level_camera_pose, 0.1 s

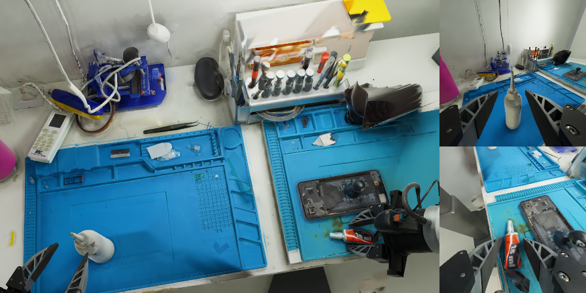R 258 819 169, -58 81 11, 17 0 98, 39. L -242 709 113, 33 27 90, 94 0 -34, 50. Camera 851, 0 92 40, 100 0 0
R564705292442581511517500598039 L440677278533527590594500466050

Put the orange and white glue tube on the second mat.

R565705292442581511518500598040
